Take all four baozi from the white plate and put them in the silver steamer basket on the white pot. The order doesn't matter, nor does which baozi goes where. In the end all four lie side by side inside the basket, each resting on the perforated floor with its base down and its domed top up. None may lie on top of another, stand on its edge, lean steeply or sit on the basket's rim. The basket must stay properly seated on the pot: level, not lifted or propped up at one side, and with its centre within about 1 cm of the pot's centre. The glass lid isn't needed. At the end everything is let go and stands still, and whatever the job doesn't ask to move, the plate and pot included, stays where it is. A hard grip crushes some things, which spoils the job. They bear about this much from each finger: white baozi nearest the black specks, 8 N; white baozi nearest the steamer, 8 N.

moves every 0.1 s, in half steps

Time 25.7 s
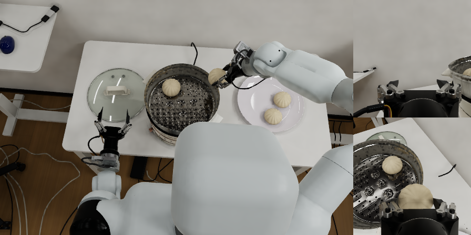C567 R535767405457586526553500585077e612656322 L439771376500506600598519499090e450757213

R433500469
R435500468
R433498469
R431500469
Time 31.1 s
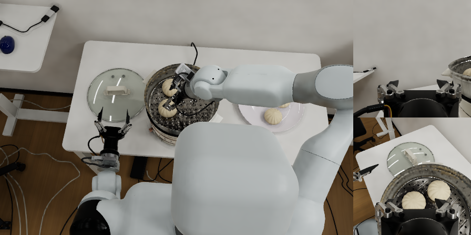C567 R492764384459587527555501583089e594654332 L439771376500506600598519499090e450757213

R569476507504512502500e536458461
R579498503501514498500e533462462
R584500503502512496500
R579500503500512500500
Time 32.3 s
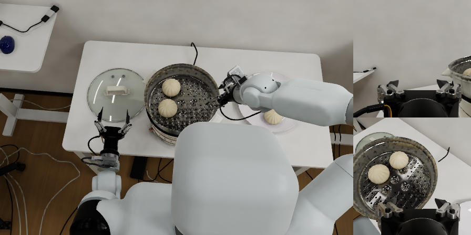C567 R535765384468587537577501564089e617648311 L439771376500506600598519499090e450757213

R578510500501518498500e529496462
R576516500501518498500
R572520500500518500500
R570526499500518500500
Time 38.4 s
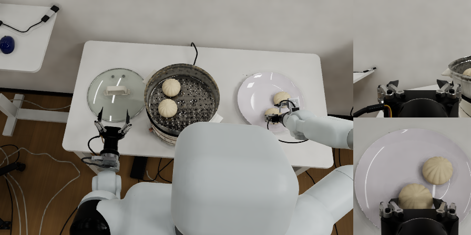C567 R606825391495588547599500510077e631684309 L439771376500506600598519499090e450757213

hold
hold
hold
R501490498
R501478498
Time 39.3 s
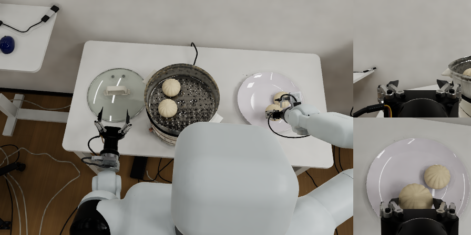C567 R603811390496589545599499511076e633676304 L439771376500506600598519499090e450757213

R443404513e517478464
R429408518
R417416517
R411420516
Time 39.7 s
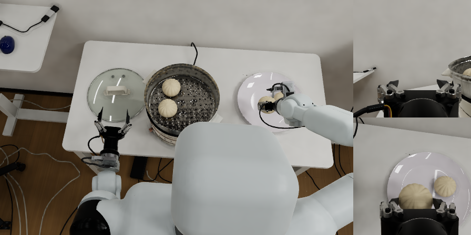C567 R590795392496589546600499510076e634672301 L439771376500506600598519499090e450757213

R406424517
R406426517e484486522
R406426517e481486525
R404428516
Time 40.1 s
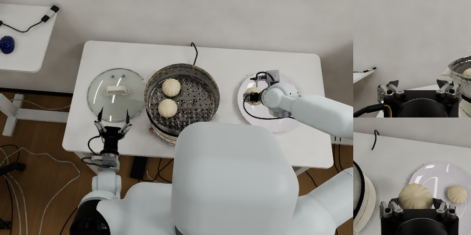C567 R573782394496589546600500509076e631668306 L439771376500506600598519499090e450757213

R410432512
R416432514
R430444512
R441454512
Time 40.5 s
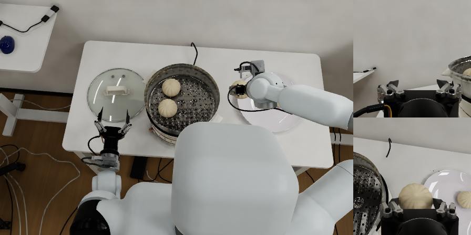C567 R559771396495589546599500510076e625663311 L439771376500506600598519499090e450757213

R459468509
R471476507
R485486505
R492492503
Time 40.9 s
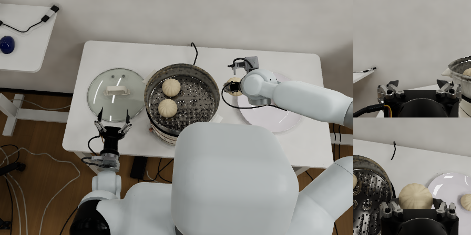C567 R555768397495589546599500511076e623661314 L439771376500506600598519499090e450757213

R498494504
R499496502
R499496502
R499496502
R499496502
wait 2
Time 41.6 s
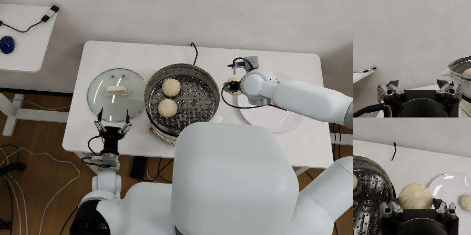C567 R554767397495588547599500511076e622661314 L439771376500506600598519499090e450757213

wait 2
R487500501
R475500502
R452502506
R439504507
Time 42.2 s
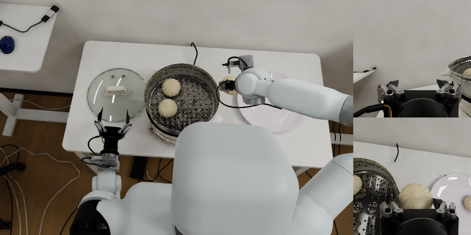C567 R549766398495588547599500510076e619661317 L439771376500506600598519499090e450757213

R427504508
R425504507e459520546
R425506507e460530544
R422510504
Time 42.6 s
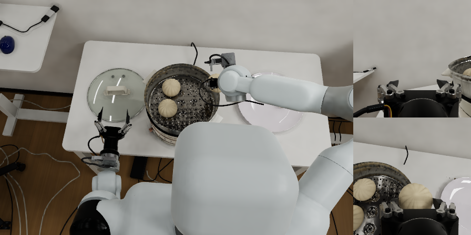C567 R535766400495588547599500510076e611663326 L439771376500506600598519499090e450757213

R424518505
R426522506
R433536504e457548540
R438544504e460562537
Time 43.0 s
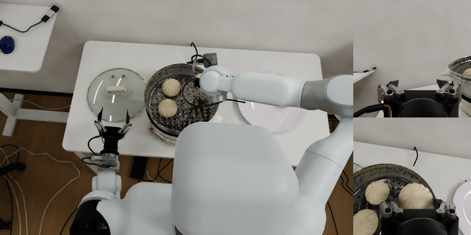C567 R522770402495588548599499511076e602668333 L439771376500506600598519499090e450757213

R451562499
R463566500
R479548498
R491544496e492540508
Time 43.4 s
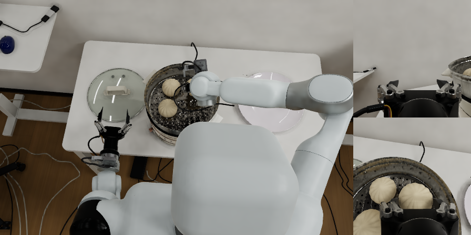C567 R516779402495588547599500511076e597676338 L439771376500506600598519499090e450757213

R496542498e498542506
R498546495
R499530497
R499524497
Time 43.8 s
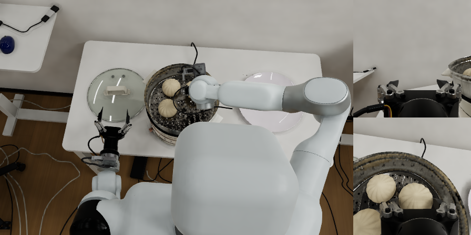C567 R516785402495588547599500511076e596681338 L439771376500506600598519499090e450757213

R499524497
R499526497
R499524497
R501520498
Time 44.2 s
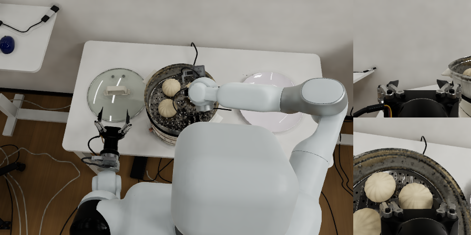C567 R515789402495588547599500511076e595683339 L439771376500506600598519499090e450757213

R502518496
R501520498
R499516497
R499512497
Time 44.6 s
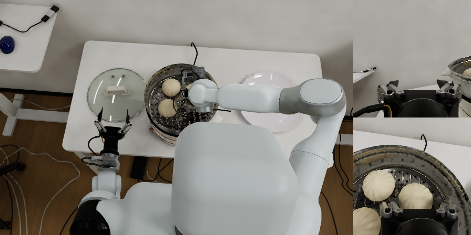C567 R516791402495588547599500511076e595684339 L439771376500506600598519499090e450757213

R499506497
R501506498
R501506498
R501506498
R500504500
hold
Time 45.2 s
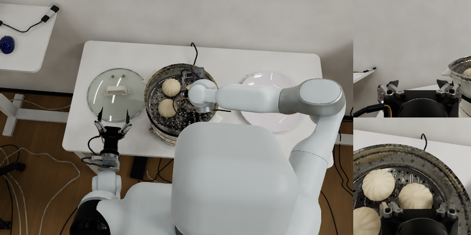C567 R515791402495588547599500511076e595685339 L439771376500506600598519499090e450757213

hold
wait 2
R500500500500498500514
R500500500500498500514
R503500499500500500511
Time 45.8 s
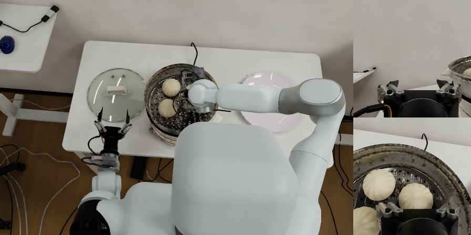C567 R515792402495588547599500512088e595685339 L439771376500506600598519499090e450757213

hold
hold
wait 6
R500488500
R500474500
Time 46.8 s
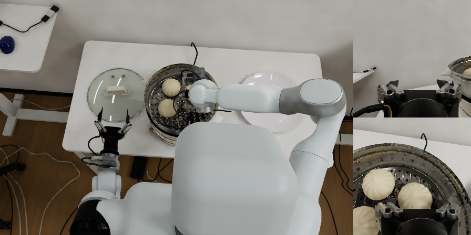C567 R516791401495588546599500511089e595684339 L439771376500506600598519499090e450757213

R499446502
R497424503
R497404507
R498392506e526476485
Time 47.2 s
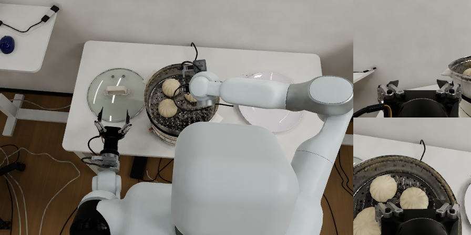C567 R516777401496589546599499512089e598677337 L439771376500506600598519499090e450757213

R514400508e537486479
R526418506
R552454507499502502500
R564476508
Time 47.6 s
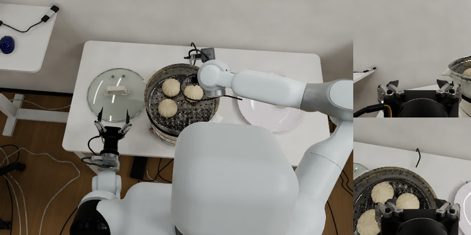C567 R522764402495589546599500512089e606675332 L439771376500506600598519499090e450757213

R574496505e559518462
R577502502e558522461
R575510501497502501500
R575512501
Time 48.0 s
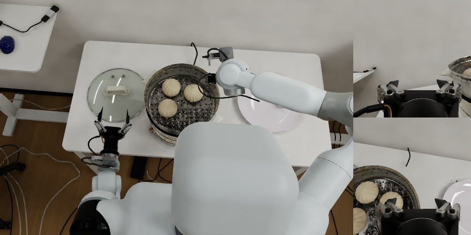C567 R537764403494589546599500512089e616677325 L439771376500506600598519499090e450757213

R575516501
R574522501496502498500
R572526500
R573528503
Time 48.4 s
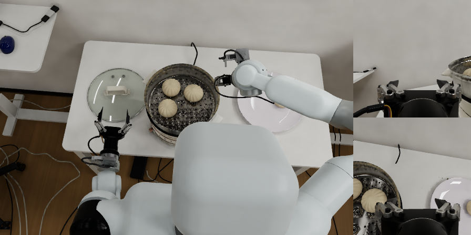C567 R550768403495589545599499512089e624679318 L439771376500506600598519499090e450757213

R574532501
R574536501
R572538500496502500500
R572538500e520494474
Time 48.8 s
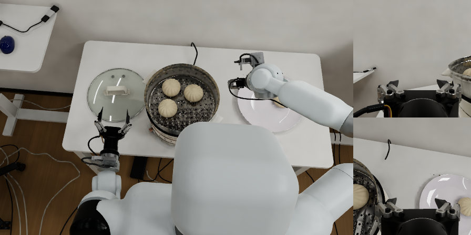C567 R563775403495590544599500512089e629681311 L439771376500506600598519499090e450757213

R571538502e516490477
R572534504
R569534505
R569540501498504499500
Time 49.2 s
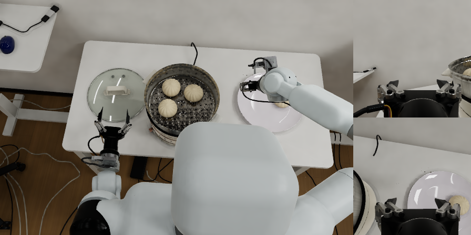C567 R575781404495590544599500512089e632680307 L439771376500506600598519499090e450757213

R568544498
R568542498496502500500e507494490
R568542498e503490493
R571536506
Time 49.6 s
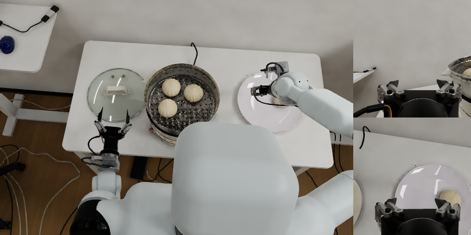C567 R587790404495591542599500512089e634681304 L439771376500506600598519499090e450757213

R568536505
R566540502
R568542498496502498500e500500500
R569542501e498496506
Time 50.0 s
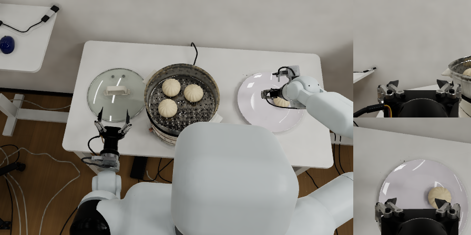C567 R600798404495591541599501511089e635682303 L439771376500506600598519499090e450757213

R568538505
R560534506
R539524499
R536522498
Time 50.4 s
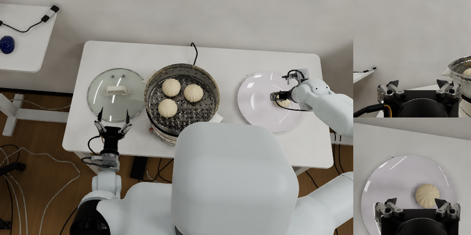C567 R609803405495591541599500511089e634682303 L439771376500506600598519499090e450757213

R534520501e492494514
R539524501e491492516
R524512504
R515506506
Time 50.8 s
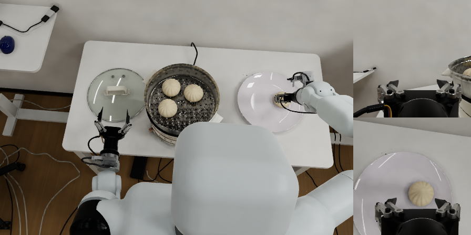C567 R615807404496591541599500511089e634682305 L439771376500506600598519499090e450757213

R516508504498500499500
R516510503
R514510502
R511508500e490490513
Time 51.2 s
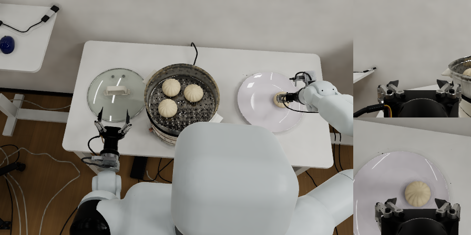C567 R618808405496591540599500511089e633682306 L439771376500506600598519499090e450757213

R511510500e489488515
R512504503
R508500506
R504500506
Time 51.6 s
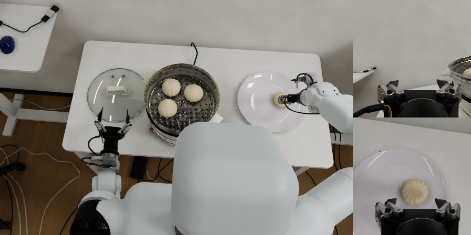C567 R620810404496592540599500511089e632681307 L439771376500506600598519499090e450757213

R500498504
hold
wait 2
R498510506
R498518510
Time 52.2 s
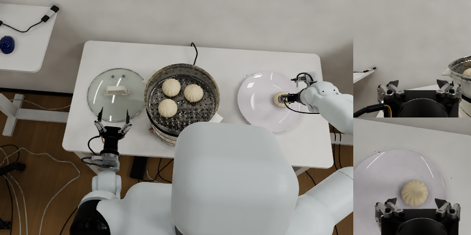C567 R620810405496591540599500511089e631682308 L439771376500506600598519499090e450757213

R497536516
R496542520
R495532513
R495528511
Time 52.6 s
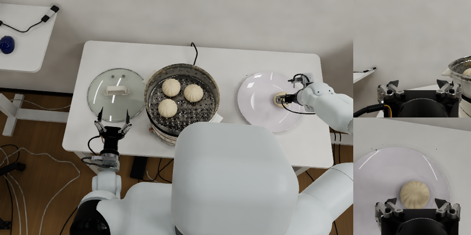C567 R620817408496592540599500511089e628686313 L439771376500506600598519499090e450757213

R496526514
R497526512
R494518508
R496514509
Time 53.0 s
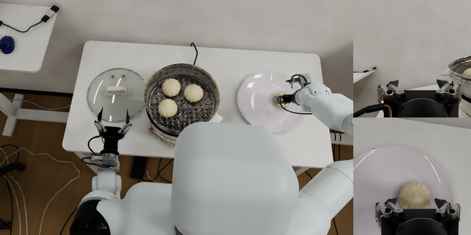C567 R620821410496592540599499511089e626689316 L439771376500506600598519499090e450757213

R496514509
R497514507
R497514507
R497514507500500500495
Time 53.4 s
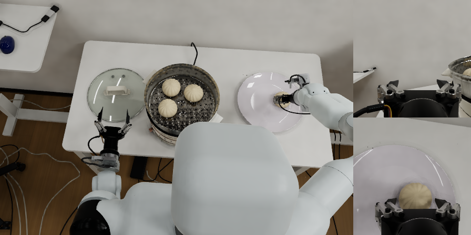C567 R619824411496592540599499511089e624691317 L439771376500506600598519499090e450757213

R497512507500500500495
R496508505501500503495
R497502503502500501495
R500500500500502500495e495494507
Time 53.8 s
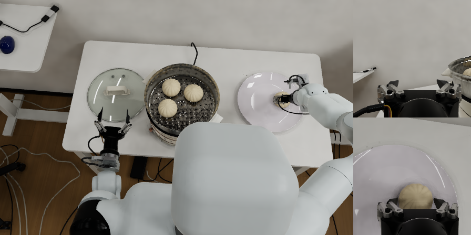C567 R619825412496591540599500511082e624692318 L439771376500506600598519499090e450757213

R500500500500500500495e495494507
R499498502500498500495
R498496504500500500495
R499498502500502500495
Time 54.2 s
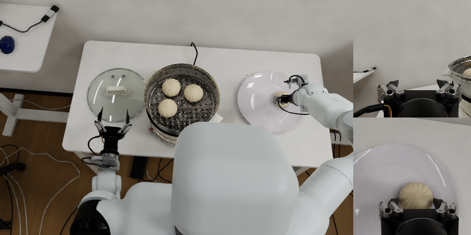C567 R619825412496591540599500511078e623691319 L439771376500506600598519499090e450757213

hold
hold
hold
R498488499
R498478499
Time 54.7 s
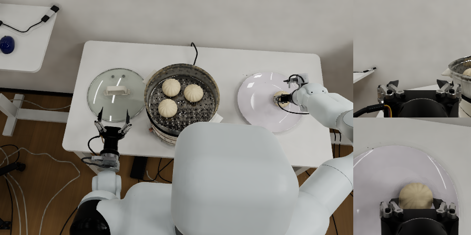C567 R618824412496591540599500511076e623690318 L439771376500506600598519499090e450757213

R489458495
R480446491
R453432487500496500500
R438428482502492501500
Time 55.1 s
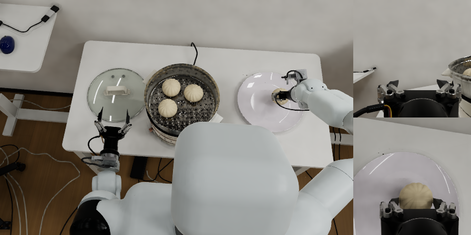C567 R612813410496592540599499512076e626683315 L439771376500506600598519499090e450757213

R425428477501486503500
R424432474499484502500
R421432475500484500500
R419432476502482501500
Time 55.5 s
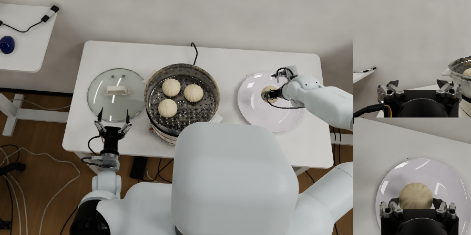C567 R596800405491592539597500524076e629674311 L439771376500506600598519499090e450757213

R417432476502480501500
R421430477500478500500
R418430478500478500500
R416428482502478501500e485446500
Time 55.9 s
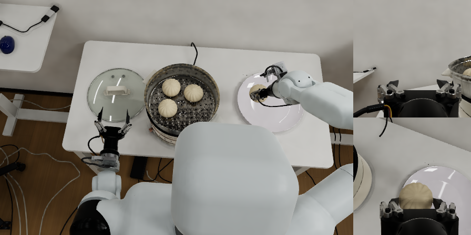C567 R580787400485592537593500538076e629667308 L439771376500506600598519499090e450757213

R413430479502478501500e479440504
R416430478503480499500
R422436478500482500500
R426440480500484500500e471446507
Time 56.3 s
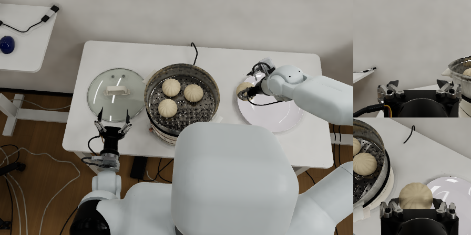C567 R564775395480592535587501549076e625658309 L439771376500506600598519499090e450757213

R438450487502490501500e466442509
R451458488501492498500
R469474491501494498500
R478482495
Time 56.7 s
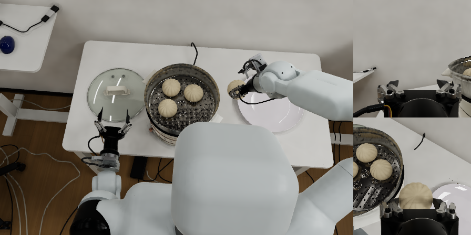C567 R555768393478591534585500553076e620650310 L439771376500506600598519499090e450757213

R489492495e474466506
R494496498e476470505
R503498499
R501500498
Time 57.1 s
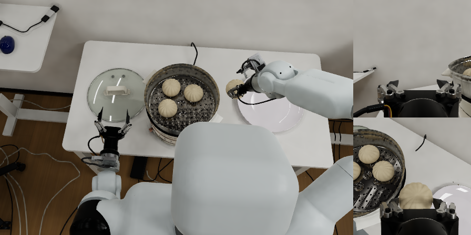C567 R554767393478591534584500554076e617646310 L439771376500506600598519499090e450757213

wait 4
R488500497
R479500493
R455500488e462474519
R440500483e450468527
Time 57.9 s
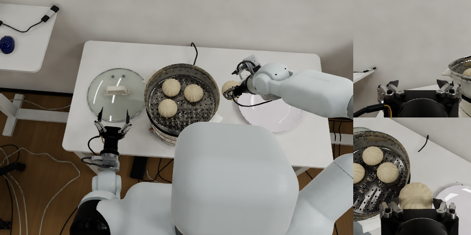C567 R549767391478591534585501553076e614644312 L439771376500506600598519499090e450757213

R435500479
R432500480
R428500480
R427504478
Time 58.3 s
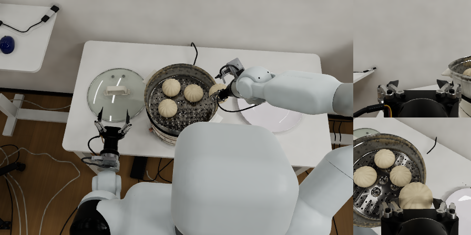C567 R536767388479591535585500553076e606641317 L439771376500506600598519499090e450757213

R428508476e451490529
R428510476e450494531
R431518477
R431524477
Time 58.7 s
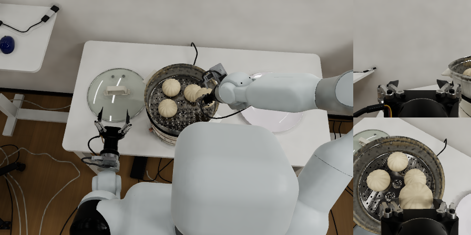C567 R523769384478591535585500553076e597640323 L439771376500506600598519499090e450757213

R436534477
R439542479
R451554482
R461558485e483556541
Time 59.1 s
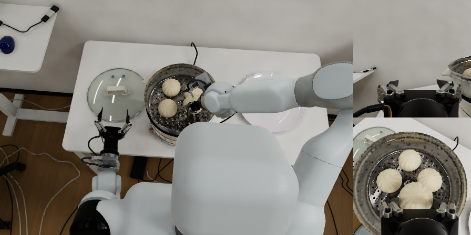C567 R514777381479591535585499553076e590645330 L439771376500506600598519499090e450757213

R476540490e499550528
R483536495
R490534502
R494536500
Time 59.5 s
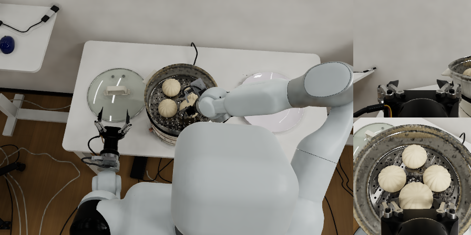C567 R510784380478591534584500554076e589652334 L439771376500506600598519499090e450757213

R496526498e508534512
R497522501e513536510
R496518500
R499518502
